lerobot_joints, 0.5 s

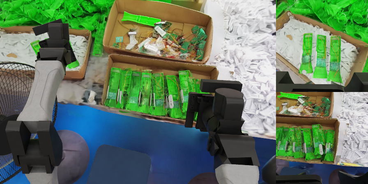R joints 0 72 71 -41 1 0, 335 -203 230, 74 -2 -67, -1 -100 1, 74. L joints 4 127 118 -37 -21 -18, 563 285 148, 63 40 -67, 52 -85 -3, 42. Camera 49 -12 891, 47 1 -88, 5 -100 2
{"right_j1.pos": -0.1, "right_j2.pos": 72.2, "right_j3.pos": 71.4, "right_j4.pos": -41.4, "right_j5.pos": 0.7, "right_j6.pos": -0.1, "right_grip.pos": 100, "left_j1.pos": 3.7, "left_j2.pos": 127.5, "left_j3.pos": 118.3, "left_j4.pos": -36.7, "left_j5.pos": -21.1, "left_j6.pos": -18.1, "left_grip.pos": 57}

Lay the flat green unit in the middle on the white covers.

{"right_j1.pos": -0.1, "right_j2.pos": 72.2, "right_j3.pos": 71.4, "right_j4.pos": -41.4, "right_j5.pos": 0.7, "right_j6.pos": -0.1, "right_grip.pos": 100, "left_j1.pos": 3.2, "left_j2.pos": 126.1, "left_j3.pos": 118.1, "left_j4.pos": -35.7, "left_j5.pos": -21.0, "left_j6.pos": -18.5, "left_grip.pos": 57}
